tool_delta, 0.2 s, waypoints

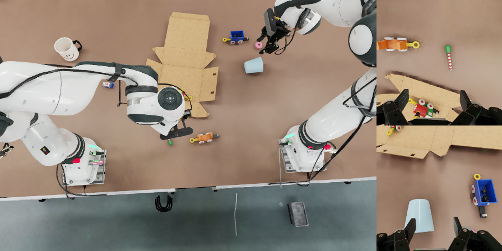R 342 1010 734, -44 90 -3, -7 0 100, 69. L -77 964 333, -5 99 15, -98 -1 -20, 89. Camera 1139, -1 95 31, 100 1 0

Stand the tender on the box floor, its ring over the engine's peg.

R522551509501493500501 L524452518502506500500
